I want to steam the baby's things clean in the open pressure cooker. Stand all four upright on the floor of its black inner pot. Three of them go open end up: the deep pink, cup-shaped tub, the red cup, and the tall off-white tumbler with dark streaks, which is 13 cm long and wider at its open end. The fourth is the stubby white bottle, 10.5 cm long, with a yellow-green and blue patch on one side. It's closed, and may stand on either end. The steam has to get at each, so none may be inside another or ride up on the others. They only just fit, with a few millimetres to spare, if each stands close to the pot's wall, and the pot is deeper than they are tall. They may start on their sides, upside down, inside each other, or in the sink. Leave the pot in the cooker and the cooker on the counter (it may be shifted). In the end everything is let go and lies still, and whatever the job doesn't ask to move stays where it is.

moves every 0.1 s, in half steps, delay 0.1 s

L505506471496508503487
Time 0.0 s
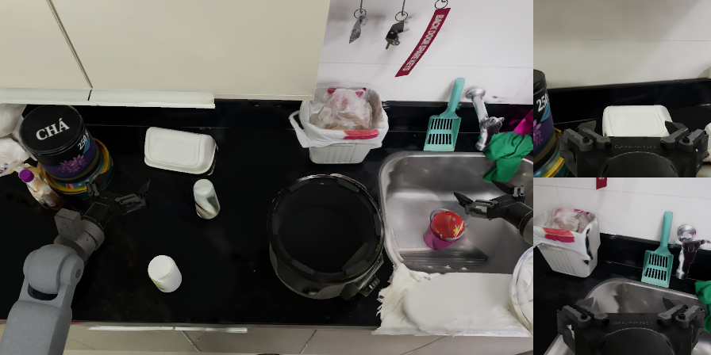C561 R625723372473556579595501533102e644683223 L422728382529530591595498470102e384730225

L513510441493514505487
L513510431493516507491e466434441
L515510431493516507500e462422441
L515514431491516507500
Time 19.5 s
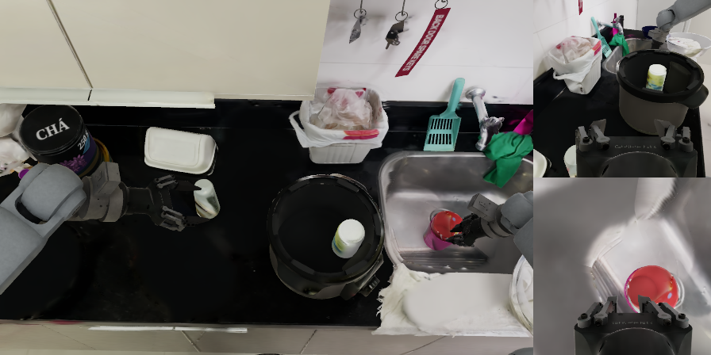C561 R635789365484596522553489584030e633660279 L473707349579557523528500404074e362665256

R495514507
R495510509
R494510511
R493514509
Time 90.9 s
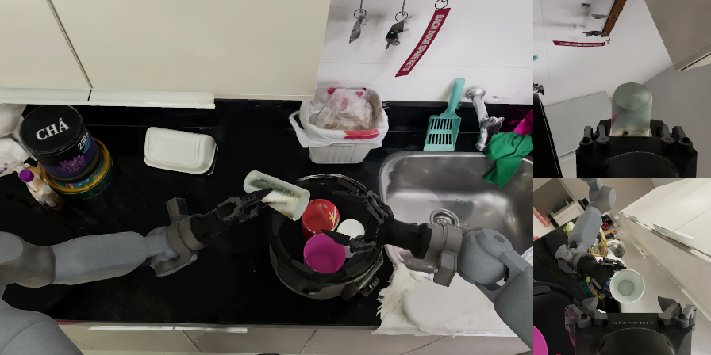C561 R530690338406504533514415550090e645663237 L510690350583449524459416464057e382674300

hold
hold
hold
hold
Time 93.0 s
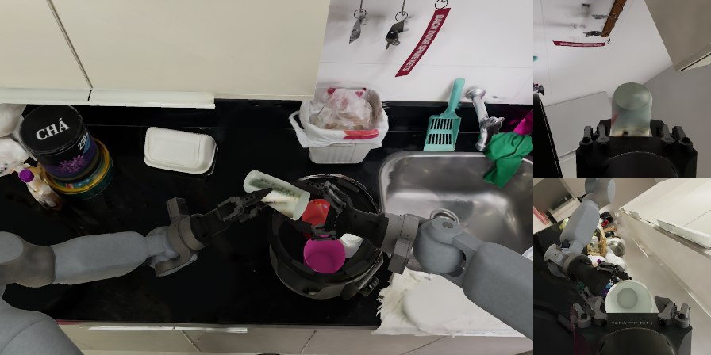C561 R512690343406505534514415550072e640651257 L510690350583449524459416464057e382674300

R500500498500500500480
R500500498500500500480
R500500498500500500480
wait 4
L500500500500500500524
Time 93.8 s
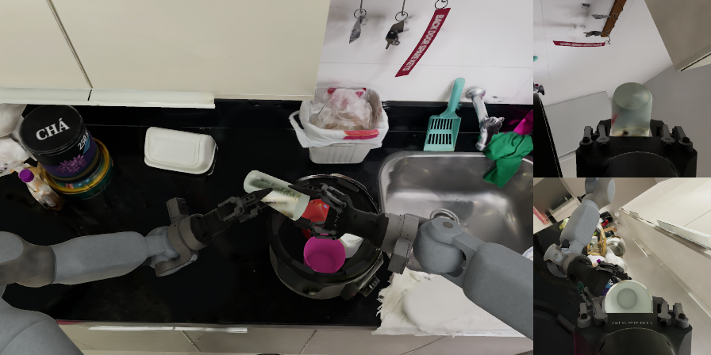C561 R512690343406505534514415550065e640651257 L510690350583449524459416464057e382674300

L500500500500500500524
L500500500500500500520
L500500500500500500506
hold
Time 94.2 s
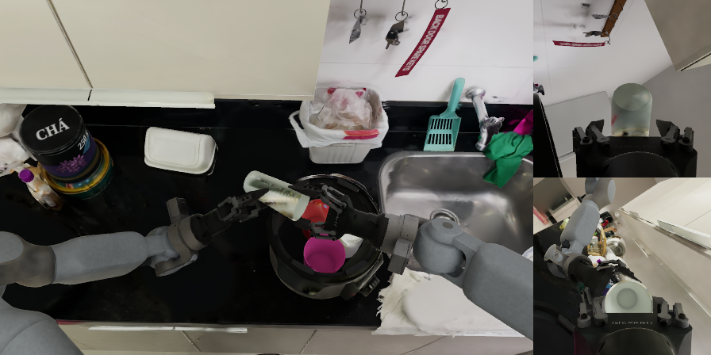C561 R512690343406505534514415550065e640651257 L510690350583449524459416464079e382674300

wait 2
L476514492
L451528485
L445540486
L458534488
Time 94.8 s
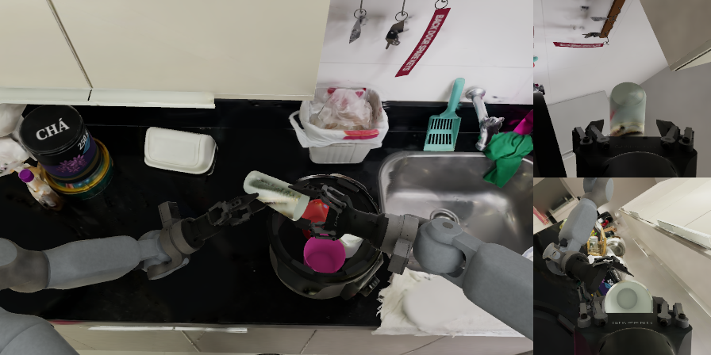C561 R512690343406505534514415550065e640651257 L504693348583449523459417464080e380674297

L466526491
L481516495
L483514497
L483514493
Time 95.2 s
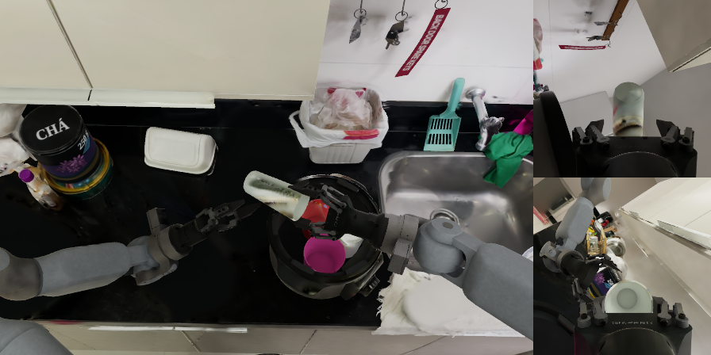C561 R512690343406505534514415550065e640651257 L498697347583449524459416464080e378675294

L481518495
L485514494
L487512496e500494502
L489512496e502494502
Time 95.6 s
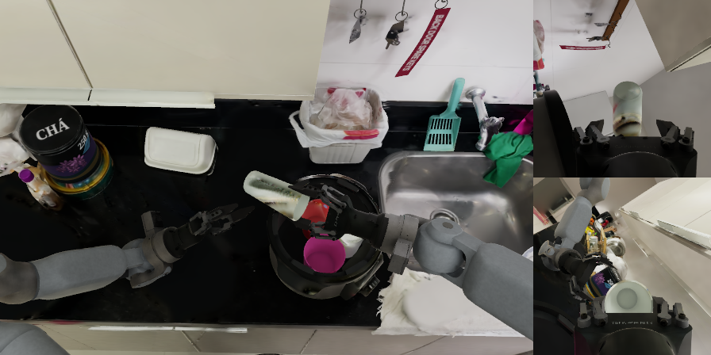C561 R512690343406505534514415550065e640651257 L494699345583449524459416464080e376675292

L489510496
L489510496
L492508499
L498506498
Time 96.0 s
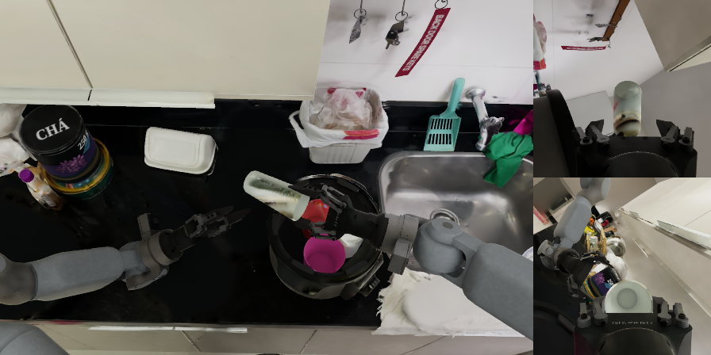C561 R512690343406505534514415550065e640651257 L492700345583449524459416464080e376675292

L500506498
L500504498
L500504498
L500504498
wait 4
R502502500488502488490
R506502501478506477490
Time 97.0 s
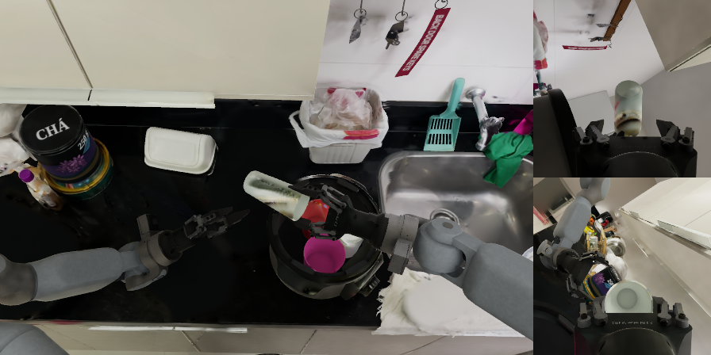C561 R512691343406508534512416552065e640650256 L492701345583449524459416464080e376675292

R506494499478508473490
R506498497475508472490
R505498495475508472490
R506498497478508473490
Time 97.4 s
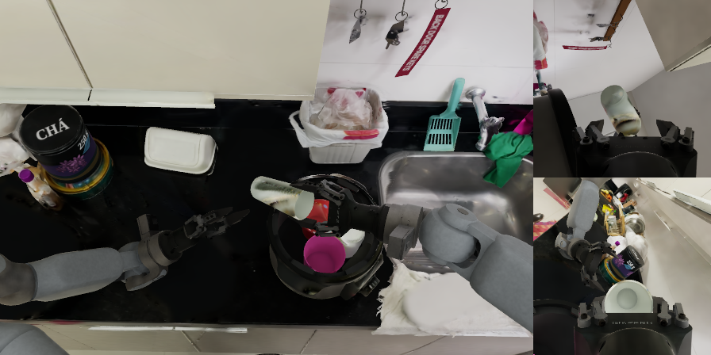C561 R513692344411529536502424565065e639644252 L492701345583449524459416464080e376675292

R506496497478506473490
R509496503475508472490
R509494507477510471490
R509496505478508473490e458440519
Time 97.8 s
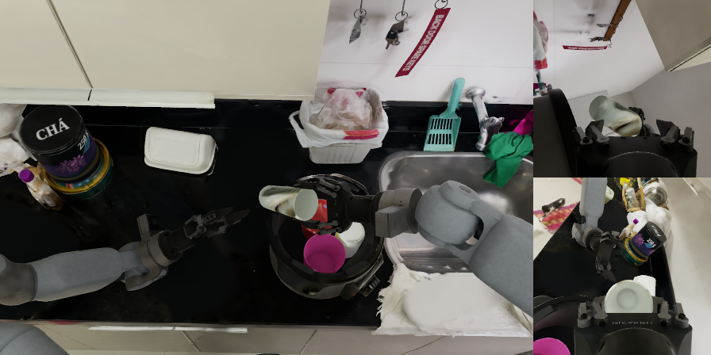C561 R515692343424555533492441580065e632630254 L492701345583449524459416464080e376675292

R509496503476508474490
R509496505475508472490
R509494505477508471490
R509496507476510474490
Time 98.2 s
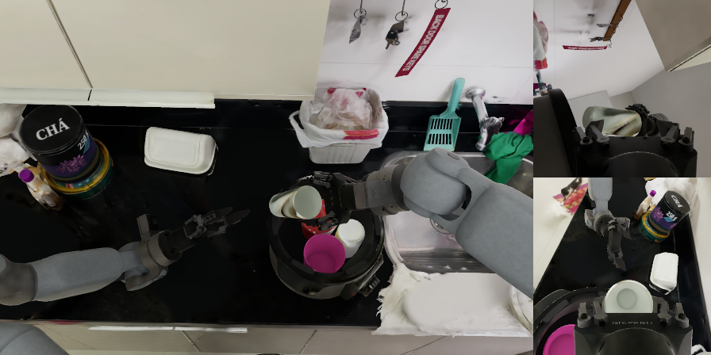C561 R517693342436573526487457590065e623619258 L492701345583449524459416464080e376675292

R509496507476510474490
R509496507476510474490
R507496505476508474490
R507498505475508472490
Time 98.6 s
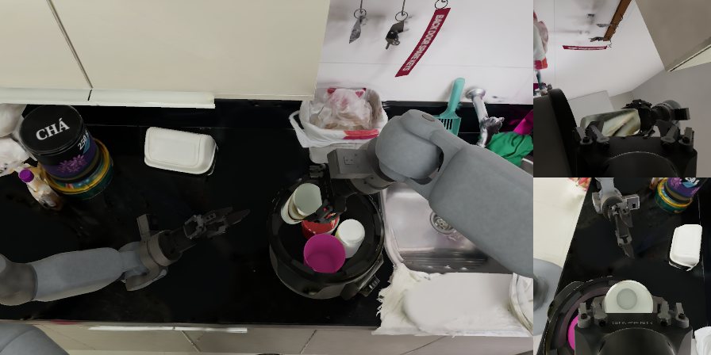C561 R520693342456589512487480597065e607607265 L492701345583449524459416464080e376675292

R507514505476510474490
R505532505478510477490
R507526503486506486490
R503522504495502495490
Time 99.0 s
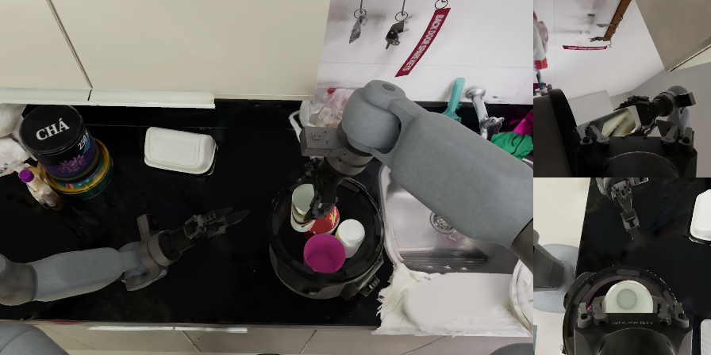C561 R521696342473596499490498600065e593602273 L492701345583449524459416464080e376675292

R503524504e488496504
R502530498e488498504
R503524493
R501518496
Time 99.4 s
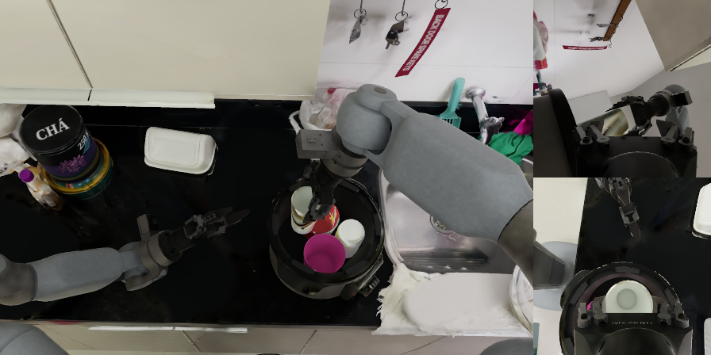C561 R521701343474597499491498600065e590601275 L492701345583449524459416464080e376675292

R501518496
R501518496
R501518496
R501516496
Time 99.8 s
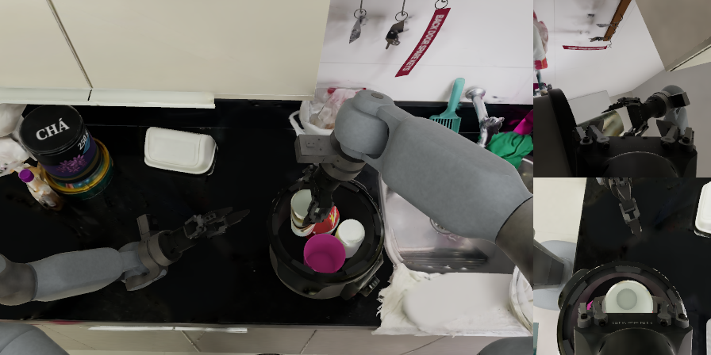C561 R521704343475597499491499600065e590602276 L492701345583449524459416464080e376675292

R501510496
R501504496
hold
hold
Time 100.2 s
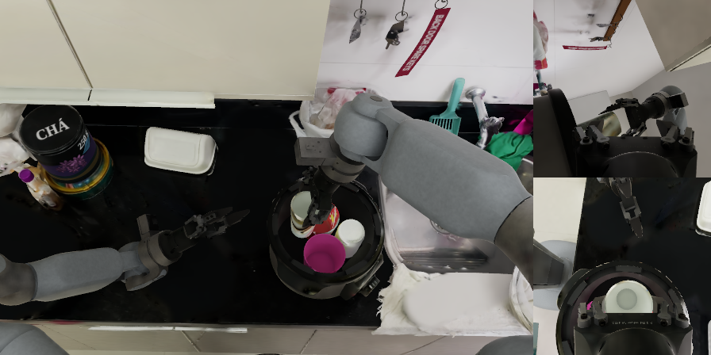C561 R521705343475597499491499600065e590602276 L492701345583449524459416464080e376675292

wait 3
R490520500
R480538499
R481558497497500496490
R487566496
R493568497
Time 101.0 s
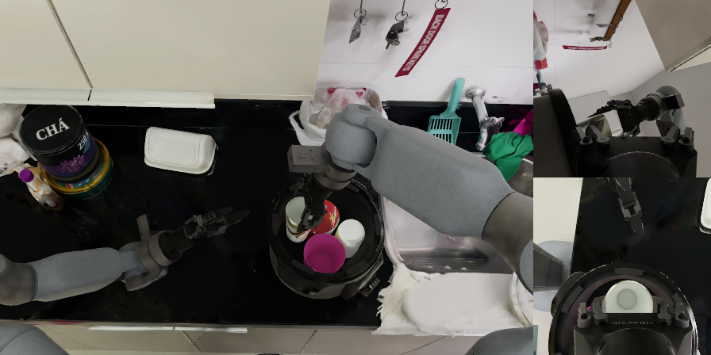C561 R519714343475597499492499600065e589604281 L492701345583449524459416464080e376675292

R497560494
R499544496
R499534496
R498530500
